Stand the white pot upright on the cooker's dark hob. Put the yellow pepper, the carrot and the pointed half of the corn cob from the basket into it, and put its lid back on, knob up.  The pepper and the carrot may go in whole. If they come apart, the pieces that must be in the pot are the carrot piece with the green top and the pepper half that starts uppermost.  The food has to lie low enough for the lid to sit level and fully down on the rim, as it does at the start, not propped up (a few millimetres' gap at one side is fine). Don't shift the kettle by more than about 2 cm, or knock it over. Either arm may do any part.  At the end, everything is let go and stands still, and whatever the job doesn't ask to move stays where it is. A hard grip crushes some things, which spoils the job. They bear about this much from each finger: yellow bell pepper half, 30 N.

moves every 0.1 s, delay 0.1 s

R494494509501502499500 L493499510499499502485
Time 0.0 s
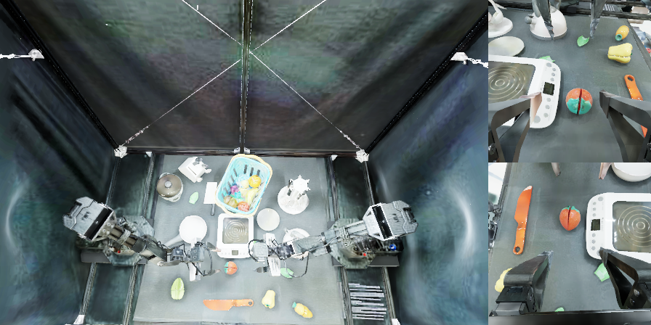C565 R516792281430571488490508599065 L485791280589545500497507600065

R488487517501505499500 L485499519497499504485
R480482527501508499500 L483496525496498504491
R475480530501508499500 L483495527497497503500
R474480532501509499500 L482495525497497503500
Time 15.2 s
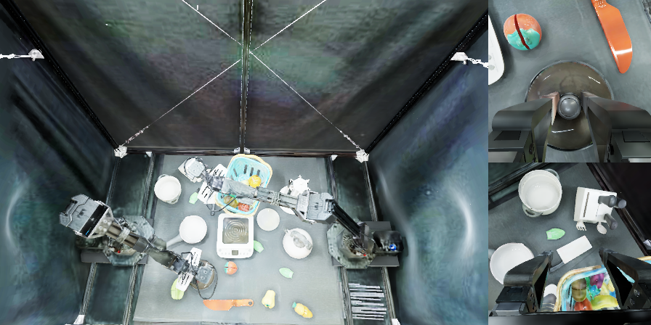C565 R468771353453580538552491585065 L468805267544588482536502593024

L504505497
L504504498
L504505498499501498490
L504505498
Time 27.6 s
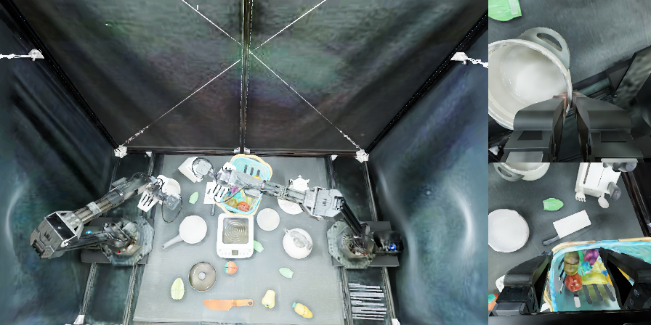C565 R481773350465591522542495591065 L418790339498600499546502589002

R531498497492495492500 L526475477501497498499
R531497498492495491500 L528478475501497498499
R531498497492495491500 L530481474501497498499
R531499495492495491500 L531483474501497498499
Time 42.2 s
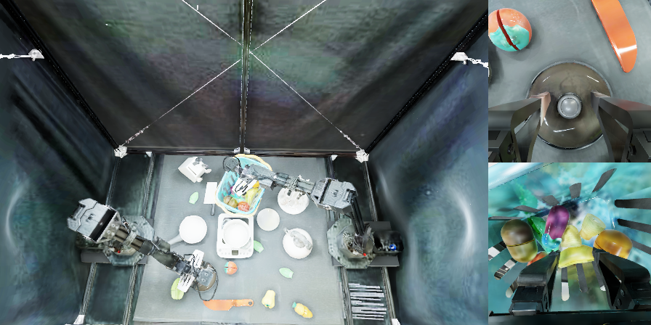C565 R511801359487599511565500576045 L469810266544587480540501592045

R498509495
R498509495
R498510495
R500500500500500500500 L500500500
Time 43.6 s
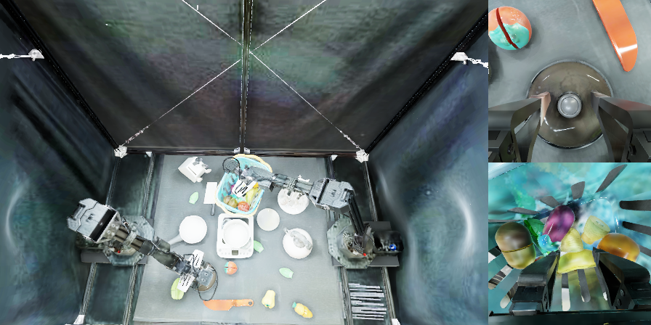C565 R510805359486598511565501576045 L469810267544588480540501592045

R499509496
R500509495
R499508496
R499506496
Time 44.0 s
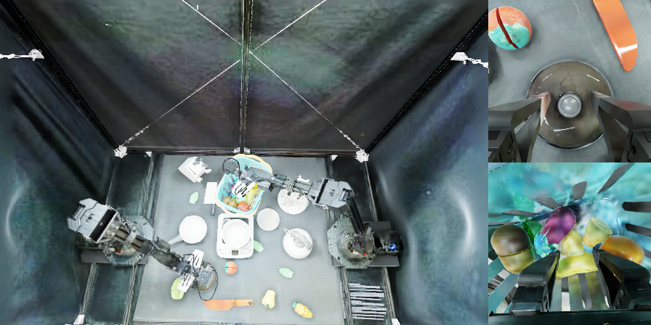C565 R510807359486598511565501576045 L468810267544588480540501592045

R499504496
R499502495
R499501495
R500501495
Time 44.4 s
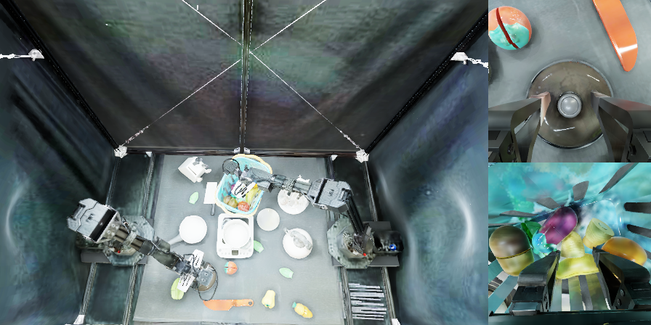C565 R510808358486598511565501576045 L468810267544588480540501592045

R500501497
hold
hold
hold
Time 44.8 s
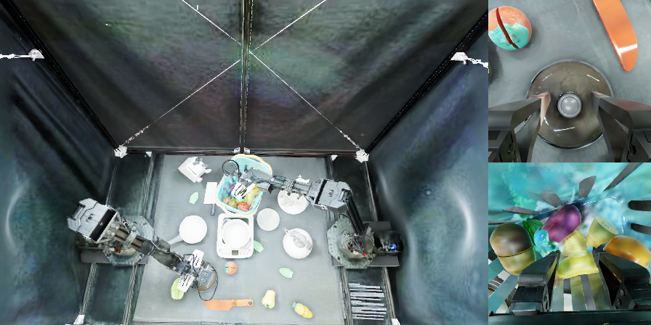C565 R510809357486599511564501577045 L468810267544588480540501592045

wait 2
R500500500501500500495 L500500500500500500495
R500500500501500500495 L500501501500500501495
R500499500500500500490 L501500500500500500490
R500498500500500500490 L501500501500500500490
R500499500500500500490 L501500500500500500490
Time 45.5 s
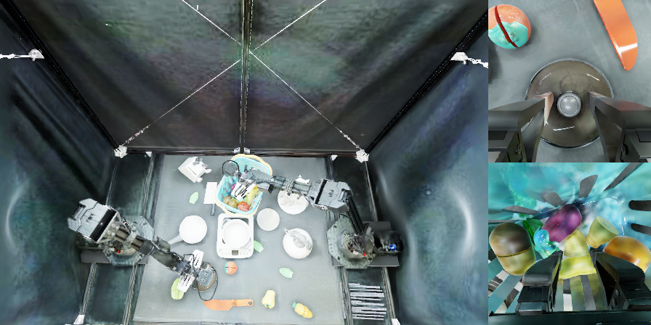C565 R510809357487599511564500577036 L468811267543588480540501592036

R500499501500500500490 L501500499500500500490
R500498501500500500490 L501500500500501500490
R499498501500500501490 L500500500500501500490
R499499501500500501495 L500500500500500500490
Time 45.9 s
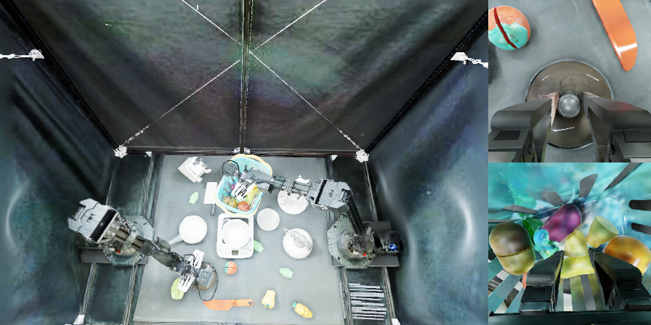C565 R510809357487599511564500577033 L468810266543588480540501591025

R500499501500500500495 L500500501500499500495
R500499501500500500495 L500500501500500500495
R500499501500500500505 L500500501500500500495
L500500500500500500505
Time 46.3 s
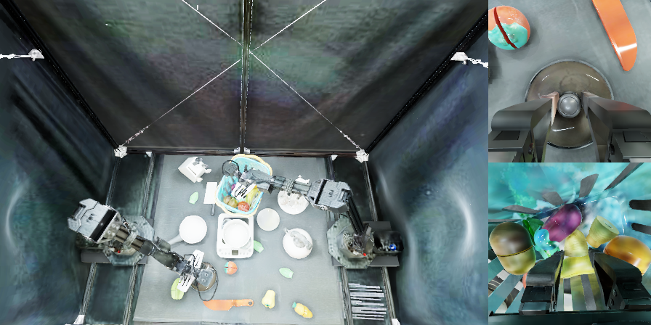C565 R510809357487599511564500577033 L468810266543588480540501592024

R499489502
R498480502
R496471503
R495464504
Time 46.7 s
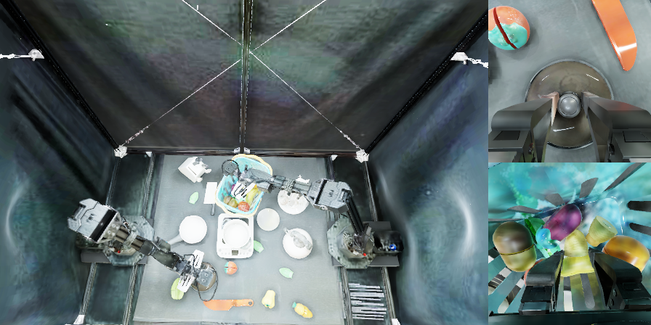C565 R510806357488599510564500577033 L468810266543588480540501591024

R496462503501501501500
R496460502502502501500
R496454493503505499500
R495447483504508498500
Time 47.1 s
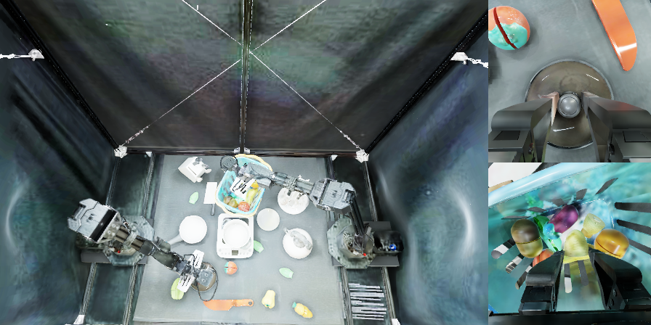C565 R509795358489599511565499576033 L468810266543588480540501592024

R494442472505509497500
R494441466505509496500
R495443462505509496500
R497445461505509495500
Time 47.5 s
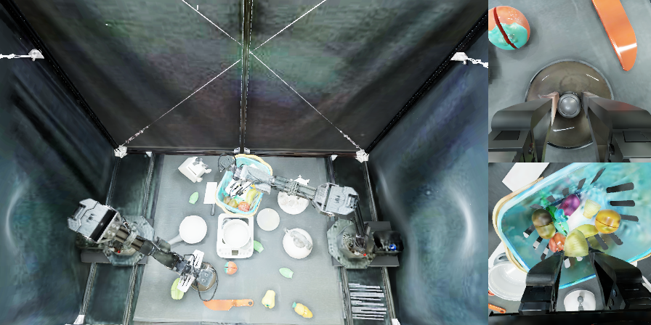C565 R508777349497599516573491568033 L468810266543588480540501592024

R497448458505510496500
R496452455505510495500
R496466457504509495500
R498479458503508495500
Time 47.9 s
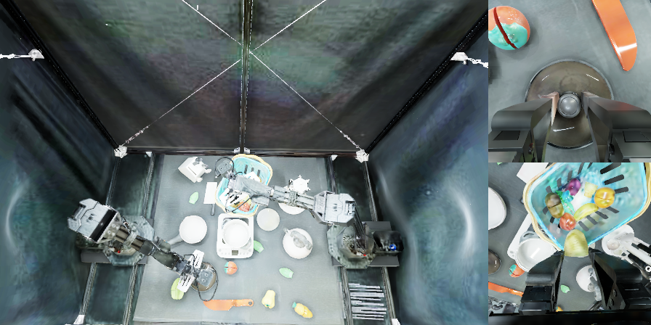C565 R506759334504598522580484558033 L468810266543588480540501592024

R497487462503507495500
R497501464503507495500
R497516464504508495500
R497522468504507496500
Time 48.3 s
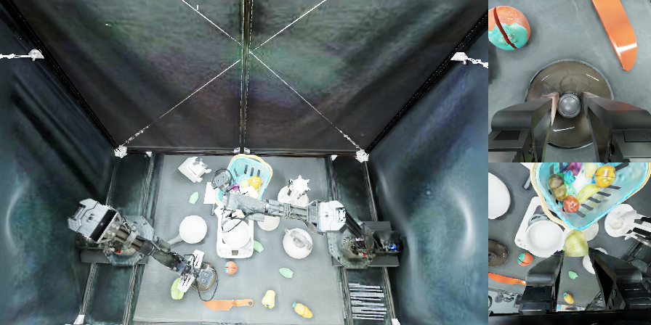C565 R506755320511596524584478550033 L468810266543588480540501592024

R498531475503506495500
R500539482503507494500
R500543488504508494500
R500542491504507495500
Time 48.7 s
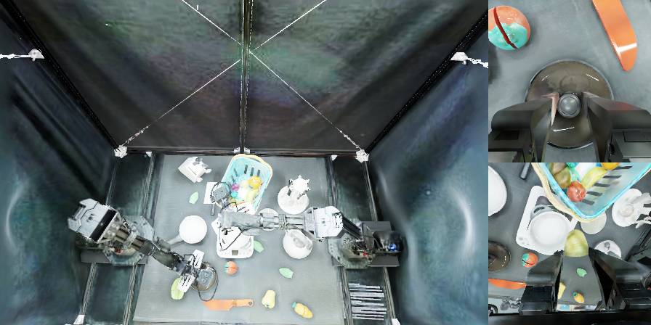C565 R505764312517595526587473542033 L468810266543588480540501592024

R501538494503505496500
R501533496503504496500
R501527497502504496500
R501523497502504497500
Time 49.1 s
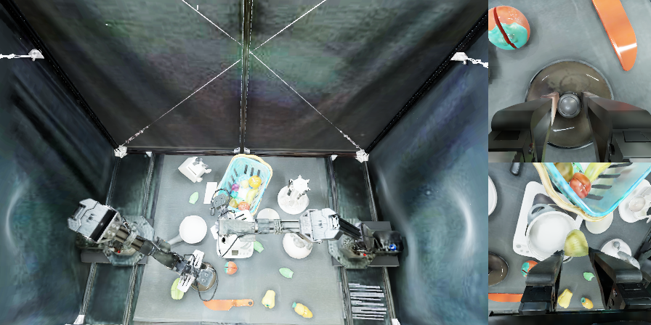C565 R505775310521594528588469536033 L468810266543588480540501592024

R502516498502502498500
R502515498502502498500
R502513498502502498500
R502514498502502497500
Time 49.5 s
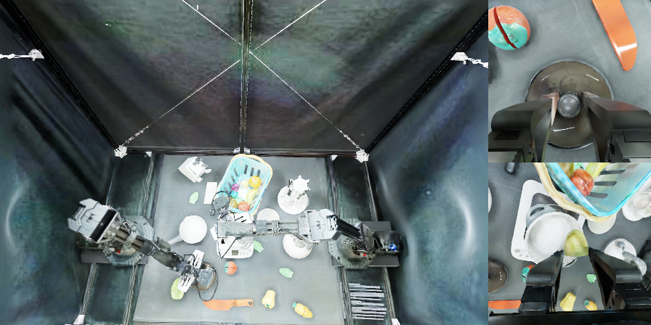C565 R505779310523593528588468534033 L468810266543588480540501592024

R501514498502502497500
R501514498502502497500
R501513498502502498500
R501509498
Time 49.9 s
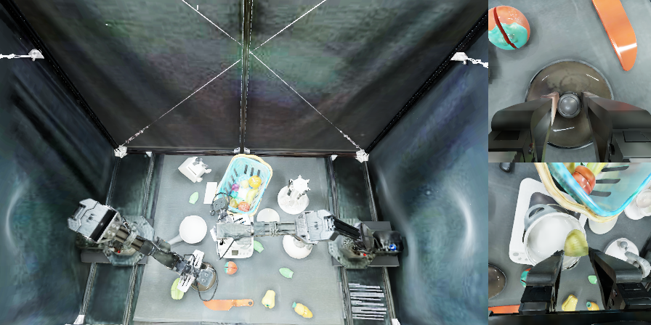C565 R505782309526593528588466532033 L468810266543588480540501592024

R501507499
R502505499
R502505499
R502505499
R502505499
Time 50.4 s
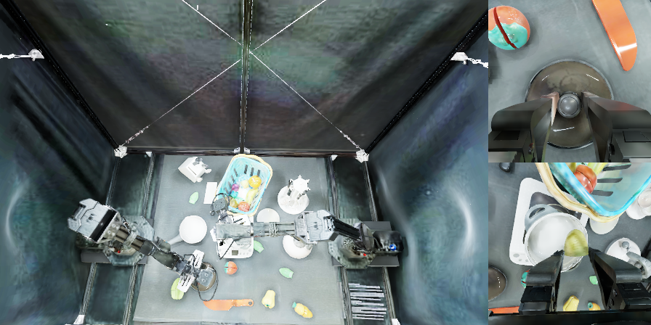C565 R505783309526592528589466531033 L468810266543588480540501592024

R502504499
R501503499
hold
hold
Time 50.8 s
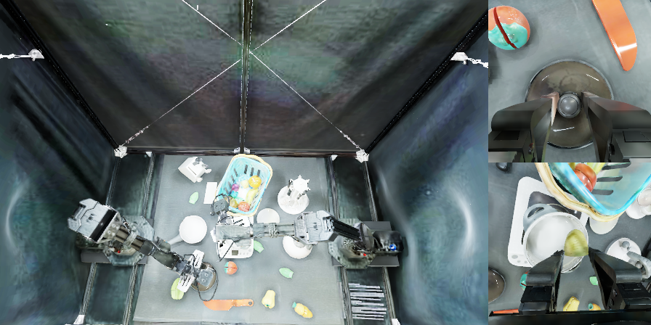C565 R505784309527592529588465531033 L468810266543588480540501592024

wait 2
R500502501
R501505501
R501508502
R501508502
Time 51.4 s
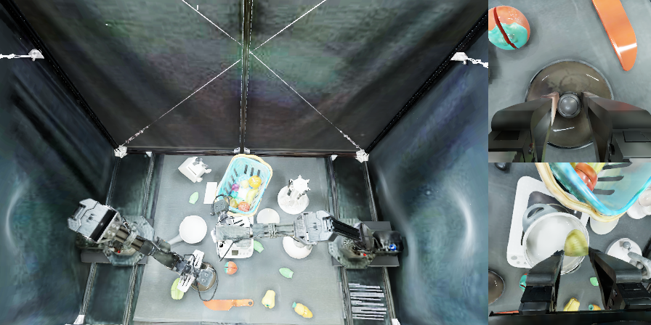C565 R505786309527592529588464531033 L468810266543588480540501592024

R501507503
R501507503
R501505503
R501506503
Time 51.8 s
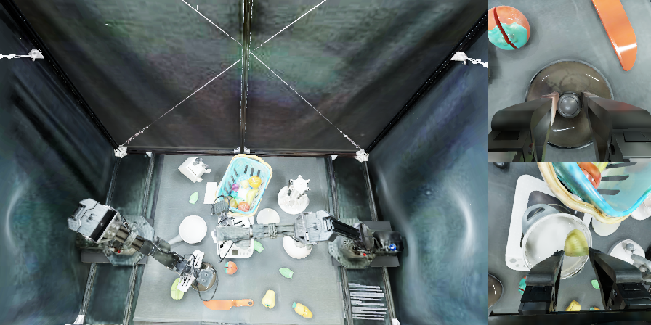C565 R505788309527592530588464531033 L468810266543588480540501592024

R501507503
R502508504
R502509504
R502508505
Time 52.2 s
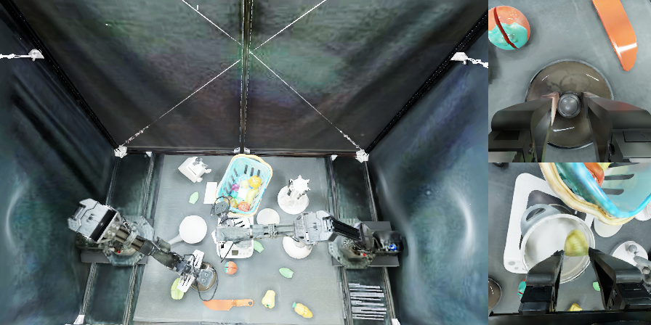C565 R506791309527592530588464531033 L468810266543588480540501592024

R502508504
R501508505
R501509504
R501509504
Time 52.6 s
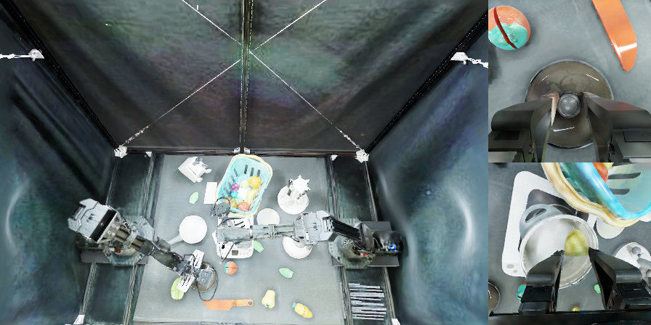C565 R506794309526592530588465531033 L468810266543588480540501592024

R502510505
R501507505
R501507504
R502508503
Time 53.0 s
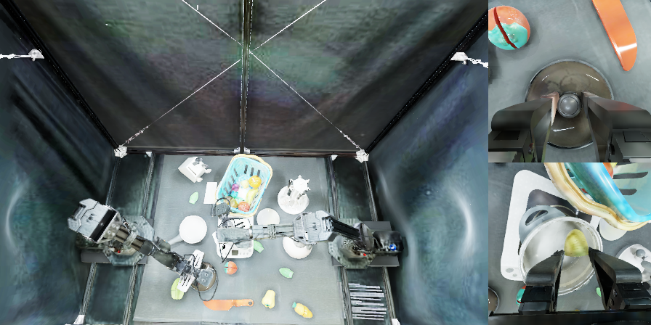C565 R506796310526592530588465532033 L468810266543588480540501592024

R502509503
R501510503
R501510503
R501507503
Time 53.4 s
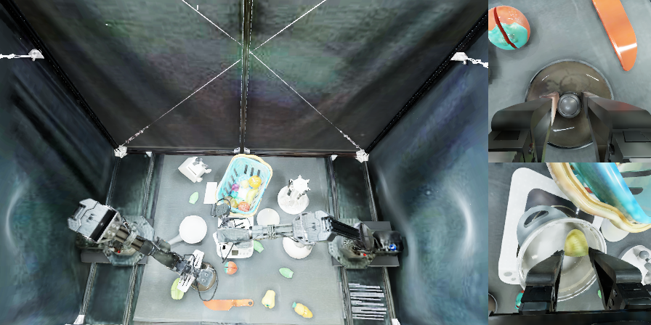C565 R506799310526592530588465531033 L468810266543588480540501592024

R501504503
R501502503
R501503503
R500500500500500500500
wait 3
R500500501500500500514 L500500500500500500490
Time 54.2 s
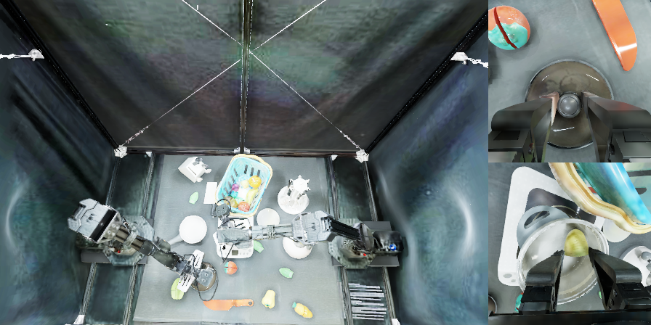C565 R506800310526592530588465531033 L468810266543588480540501592024

R500500501500500500508
hold
hold
hold
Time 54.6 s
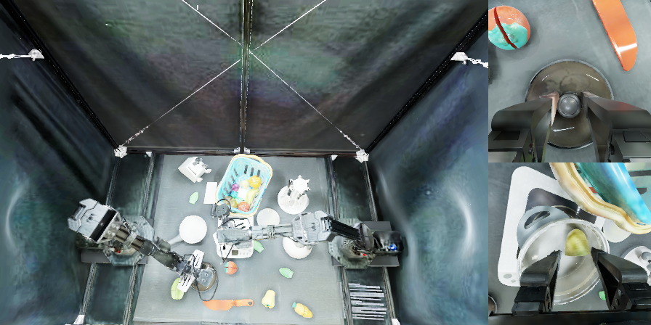C565 R506800310526592530588465532041 L468810266543588480540501592024

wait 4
R498488497
R495477495
R493469492500498500500
R493466489500496500500
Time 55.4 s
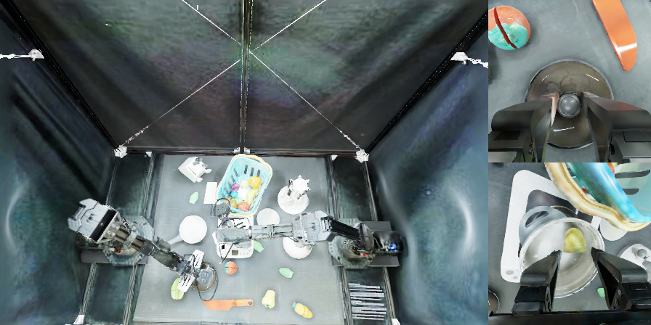C565 R505796310527592530588464531041 L468810266543588480540501592024

R497472485501488501500
R502478481501481501500
R506481478501477502500
R508482476501476502500
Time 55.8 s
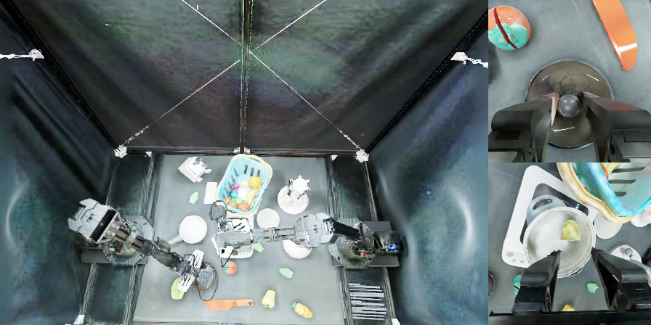C565 R505789307524591534582463543041 L468810266543588480540501592024

R510486476501475502500
R511488476501475502500
R513491477501476502500
R512491477501476502500
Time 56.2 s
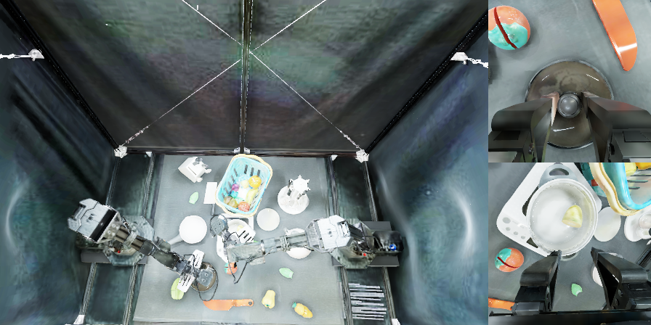C565 R509786300513591540566462565041 L468810266543588480540501592024

R512493477501475501500
R513494477501476501500
R513495477501476502500
R513496476501475502500
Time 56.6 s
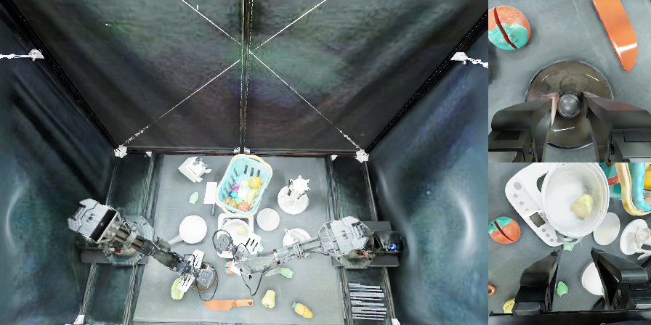C565 R513786293501590543545461580041 L468810266543588480540501592024

R513497476501475501500
R513498476501476501500
R513498477501476501500
R513499477501476501500
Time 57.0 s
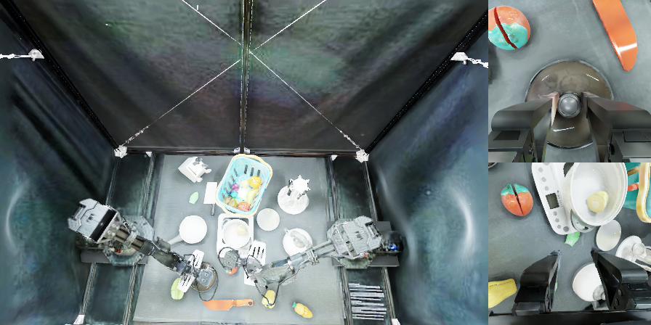C565 R518786287488589543520460589041 L468810266543588480540501592024

R513500477501475501500
R513501477501475501500
R513501476500475501500
R514502476500476501500
